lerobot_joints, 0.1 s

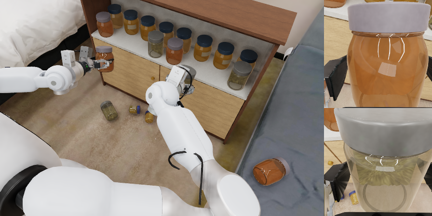R joints 5 34 -45 112 107 -16 53, 631 -175 496, 82 11 -56, 5 -99 -12, 80. L joints 27 -34 27 -119 -82 1 -60, 592 226 469, 93 5 -36, 13 -97 19, 86. Camera 6 -415 1171, 53 29 -80, 51 -86 3
{"right_j1.pos": 4.8, "right_j2.pos": 33.6, "right_j3.pos": -45.1, "right_j4.pos": 112.1, "right_j5.pos": 106.8, "right_j6.pos": -15.6, "right_j7.pos": 53.4, "right_grip.pos": 79, "left_j1.pos": 26.5, "left_j2.pos": -33.7, "left_j3.pos": 26.6, "left_j4.pos": -119.4, "left_j5.pos": -81.7, "left_j6.pos": 0.7, "left_j7.pos": -59.9, "left_grip.pos": 85}

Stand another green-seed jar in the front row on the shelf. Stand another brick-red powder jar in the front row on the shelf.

{"right_j1.pos": 4.3, "right_j2.pos": 36.6, "right_j3.pos": -44.9, "right_j4.pos": 109.2, "right_j5.pos": 100.5, "right_j6.pos": -14.4, "right_j7.pos": 52.1, "right_grip.pos": 65, "left_j1.pos": 26.1, "left_j2.pos": -38.1, "left_j3.pos": 27.1, "left_j4.pos": -115.4, "left_j5.pos": -73.4, "left_j6.pos": 0.6, "left_j7.pos": -57.5, "left_grip.pos": 66}
